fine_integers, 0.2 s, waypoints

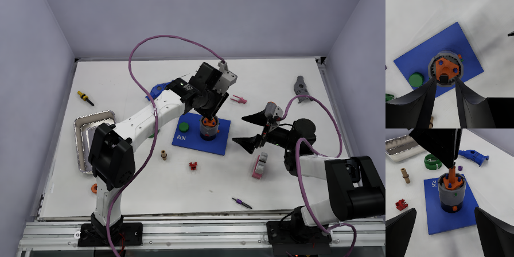R 307 -127 158, 43 90 -1, 90 -43 0, 85. L 369 -28 172, 45 -43 -78, -68 -73 2, 28. Camera -155 47 969, 50 -1 -87, -1 -100 1
30663,-12710,15777,-15374,-9684,-15300,8549,36924,-2814,17171,25574,-9994,8838,2764

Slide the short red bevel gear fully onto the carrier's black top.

30650,-12693,15798,-15361,-9697,-15313,8609,37105,-2925,18475,25488,-9887,9250,2814
